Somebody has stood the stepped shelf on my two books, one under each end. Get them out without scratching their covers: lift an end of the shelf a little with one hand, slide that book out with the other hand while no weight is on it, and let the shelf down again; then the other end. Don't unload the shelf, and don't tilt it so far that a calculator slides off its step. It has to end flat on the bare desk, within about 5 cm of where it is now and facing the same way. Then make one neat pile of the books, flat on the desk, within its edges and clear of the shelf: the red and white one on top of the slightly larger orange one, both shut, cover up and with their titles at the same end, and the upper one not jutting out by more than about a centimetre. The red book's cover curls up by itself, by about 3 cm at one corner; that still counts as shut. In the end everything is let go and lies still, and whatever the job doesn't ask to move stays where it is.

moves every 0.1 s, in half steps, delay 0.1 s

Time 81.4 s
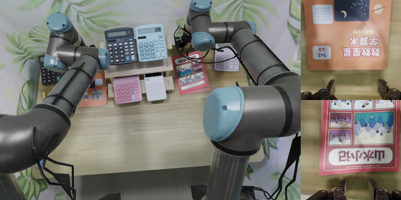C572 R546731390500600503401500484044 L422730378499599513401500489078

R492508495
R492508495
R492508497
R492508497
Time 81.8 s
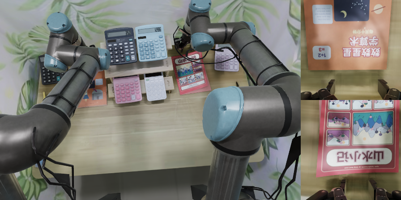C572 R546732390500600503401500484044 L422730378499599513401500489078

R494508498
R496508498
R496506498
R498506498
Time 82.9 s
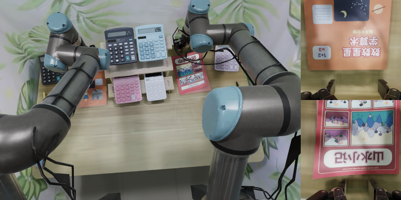C572 R545734390500600503401500484044 L422730378499599513401500489078

R498504500
hold
hold
R500502500
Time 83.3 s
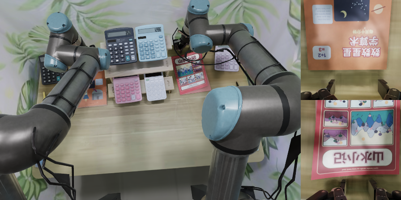C572 R545734390500600503401500484044 L422730378499599513401500489078

hold
R500502500
hold
R500502500
hold
R500502500
R500504500
R500500500
hold
R500498500
R500496498
R500494498
R500492498
R500490500
R500488500
R500488502
R500488504
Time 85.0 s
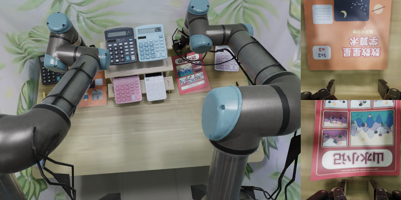C572 R545734389500600502401500484044 L422730378499599513401500489078

R500488504
R500488504
R500490504
R500490504
R500494502
R500498502
R500502502
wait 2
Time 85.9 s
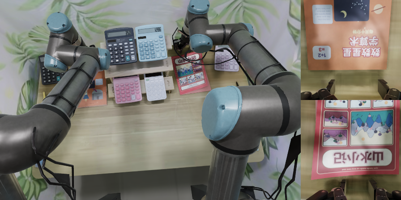C572 R545734390500600502401500484044 L422730378499599513401500489078

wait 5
R501498488 L506504500
R504498476 L510506501
R505498464 L514510501
R505498456500498500500 L516514499
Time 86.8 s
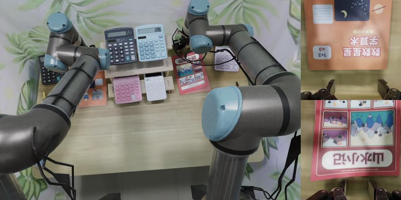C572 R545734389500600503401500484044 L422730378499599513401500489078

R507498452 L516516499
R508498450 L518516499
R510498451 L518516499
R500500500 L500500500
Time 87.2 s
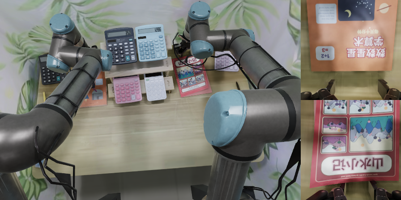C572 R545734384500600503401500483044 L424731378499599513401500489078

R500500500 L500500500
R499498510
R499498510
R500498506
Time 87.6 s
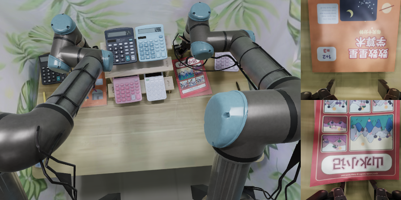C572 R545734383500600503401500483044 L425732378499599513401500490078

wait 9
R502498498
hold
hold
hold
hold
hold
hold
hold
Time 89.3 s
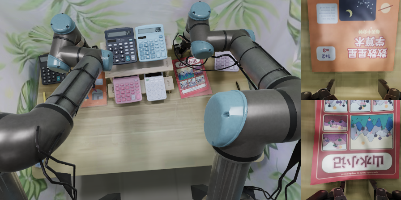C572 R546734384500600502401500483044 L424731378499599513401500489078

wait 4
R501502488 L502502500
R504502476 L504504500
R504502466500498500500 L504504500
R505500458 L506506500
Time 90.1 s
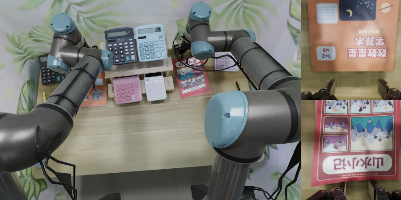C572 R546734382500600503401500483044 L424731378499599513401500489078

R505500454 L506508498
R505500452500496500500 L506508498
R506500450 L506510498
R505500452 L506510498
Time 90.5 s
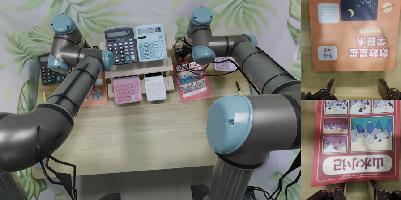C572 R546734377500600503402500482044 L425731378499599513401500489078

R507500452500496500500 L506512498
R507500452 L504514498
R507500452500496500500 L504514498
R507500452 L502514498
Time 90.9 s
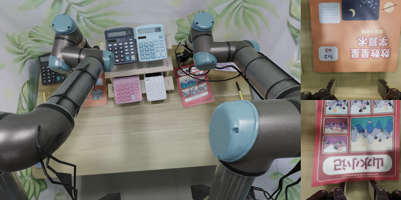C572 R547734371500600503402500480044 L425732378499599514401500489078

R505500452500494500500 L502516498
R506502450 L502516496
R506502450 L500516496
R507502452 L500514496
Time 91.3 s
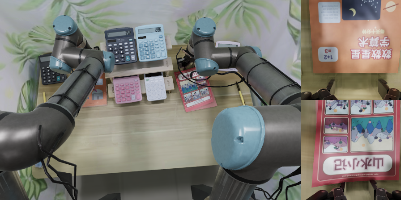C572 R548734366499600503402500479044 L426733378499599514401500489078

R507500452500496500500 L501512486498498500500
R509500455 L502510474
R509500453 L503508462496496500500
R509500453 L503504456496496500500
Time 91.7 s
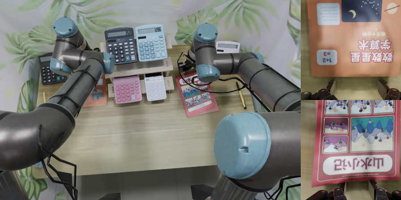C572 R549734360499600503403500477044 L426734376499599513401500489078

R509500453500496500500 L503502454496494500500
R509500453 L503502452496494500500
R509502453 L504502450494496500500
R509502453 L504500450494496500500
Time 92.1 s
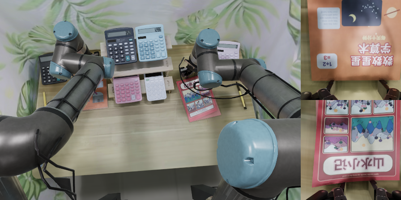C572 R550734354499600503403500476044 L426735371498599511401500487078

R509502453 L504500450494496500500
R511500453 L504502450494496498500
R511500453 L506502448494496498500
R511500453 L506502448492496497500
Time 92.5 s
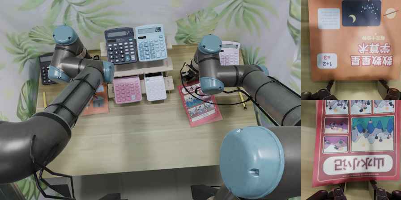C572 R551734348499600503403500475044 L426735365498600509401500485078

R511500453 L506502448492496499500
R511502453 L506502448492496499500
R511502453 L506502448492496499500
R511502453 L506502450492496499500
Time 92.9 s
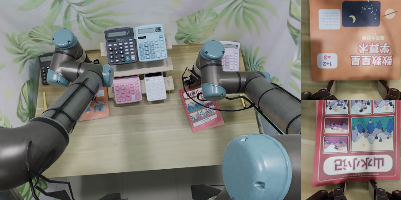C572 R553734343499600503403500475044 L426735359499600506401500483078

R513500453 L508502450494496500500
R513500453 L508500450
R513500453 L508500450
R513500453 L510500451
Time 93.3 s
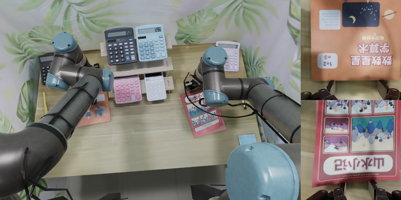C572 R554734337499600503403500475044 L427735353499600504402500482078

R513502453500502500500 L510500451
R513502453 L510500451498498498500
R513502453 L510502451
R513500455 L510502451
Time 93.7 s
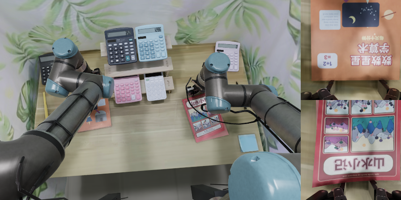C572 R556734331499600503403500476044 L428735347499600503402500481078

R513500455500504500500 L510502451
R515500455 L510500451
R515500453 L512500451
R515502453500506500500 L512500451
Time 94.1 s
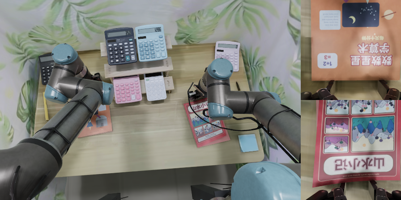C572 R557734326499600503403500477044 L429735341500600503402500481078

R515502453 L512500451
R513502453 L512500451
R513502453500506500500 L512502451
R513500453 L511502453
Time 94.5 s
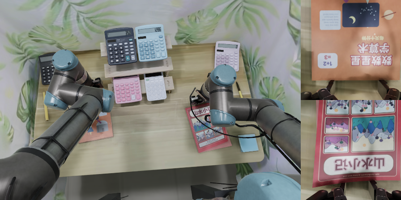C572 R559734320499600503402500479044 L430735335500600503402500481078

R513500453 L511502453
R513500453500506500500 L511500453500502500500
R513500453500506500500 L513500453
R513502453500506500500 L514500451500504500500
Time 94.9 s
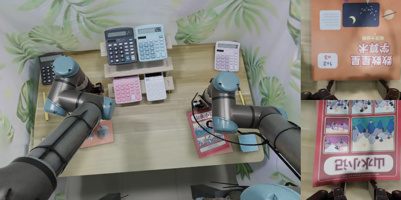C572 R561734315499600503402500481044 L432735330500600503402500481078

R515502453500508500500 L514500451
R515502453500508500500 L514502451
R515502453500508500500 L512502451500504500500
R513500455500506500500 L511502453
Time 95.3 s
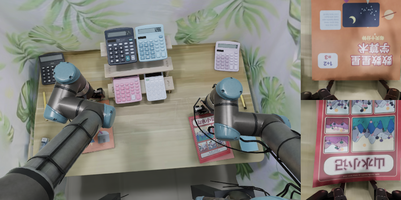C572 R563734309500600503401500484044 L433735324500600503402500482078

R513500455500506500500 L511500453500504500500
R513500453500508500500 L513500453500506500500
R513502453500508500500 L513500453
R511502453500508500500 L513500453500506502500
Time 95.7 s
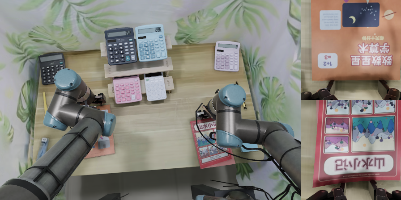C572 R564734304500600503401500486044 L434735318500600503401500484078

R511502453500508500500 L514502451
R511502453498508500500 L512502451500506502500
R511502453498508500500 L512502451
R513500453498510500500 L511502453500506500500
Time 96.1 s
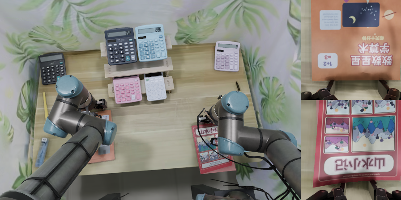C572 R566734298500600503401500490044 L436735312499600503401500486078

R511502463500508500500 L509500465
R508500475 L506500476
R505458490 L505454492
R502414502 L502410504
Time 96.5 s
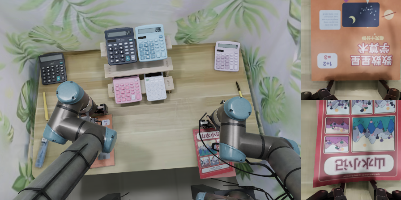C572 R567734293500600503400500493044 L437735308499600503401500488078

R499374508 L513378489500492500500
R499344514 L526360476500482500500
R494336504 L546364441500468500500
R488334493 L562374414500456500500
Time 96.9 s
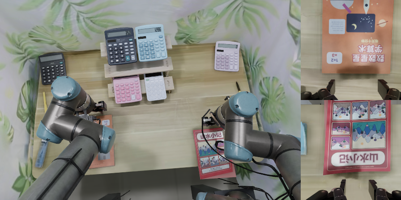C572 R567721294500600503400500494044 L438722307500600503401500485078

R489374489 L553408426500462500500
R491414489 L538440443500472500500
R494452494 L521468465498484500500
R496476498 L509486481498492500500
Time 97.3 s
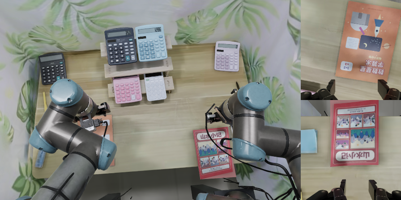C572 R566705293500600503400500494044 L445710298499600503405500470078

R498490500 L505494490
L502498496
R500506502
R502508502
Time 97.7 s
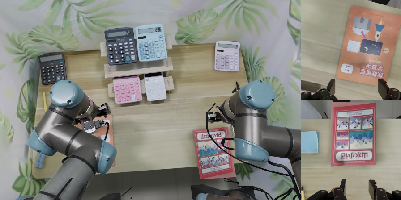C572 R566702293500600503400500494044 L445709297499600503405500468078

R502508502
R502510502
R502510502
R502510502
R502510502
R502510502
R502510502
R502508502
R500506500
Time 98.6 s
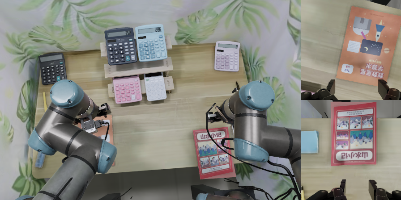C572 R566702293500600503400500493044 L446709297499600502405500468078

hold
hold
hold
hold
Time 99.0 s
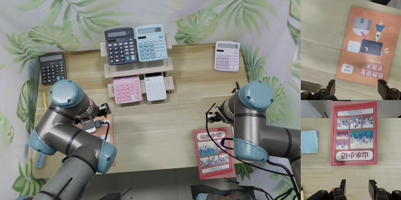C572 R566703293500600503400500493044 L446709297499600502405500468078

hold
R486472469
R470446438
R456424409
R446408388
R441402375500500500494
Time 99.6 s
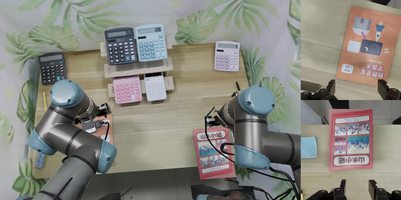C572 R563698287500600503400500494044 L446709297499600502405500468078

R439400369500500500494
R438398365500500500493
R438398365
R438398363
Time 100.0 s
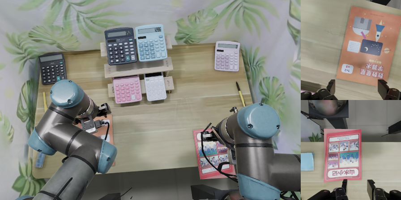C572 R555686272500600503400500494039 L446709297499600502405500468078

R438396363
R453422396
R469446430
R485468459
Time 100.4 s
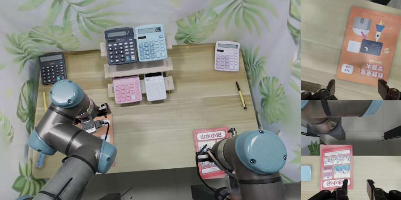C572 R548675257500600502400500494038 L446709297499600502405500468078

R493484479
R497492492
R498494496
hold
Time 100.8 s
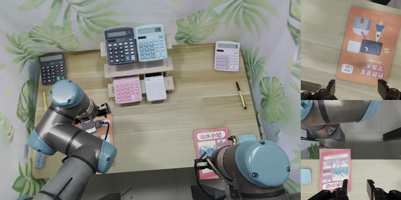C572 R547672253500600502400500494038 L446709297499600502405500468078

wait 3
L498502498500498500500
L492506495500490500500
L481514491500478500500
L467522484500462500500
L454532477500446500500
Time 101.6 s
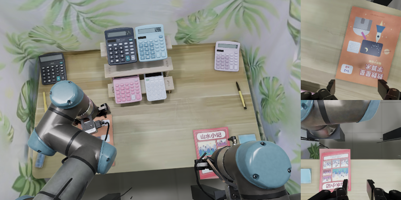C572 R547672253500600503400500494038 L445709296499600502407500464078

L442540470500432500500
L433546461500420500500
L425552454500410500500
L422556448500402500500
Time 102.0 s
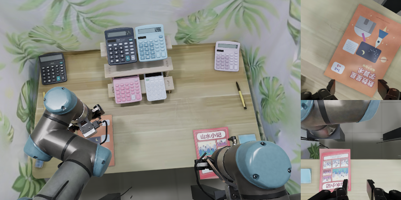C572 R547672253500600503400500494038 L439714293499600502419500441078

L418558444500398500500
L418558440500396500500
L420556436500396500500
L424552436500400500500
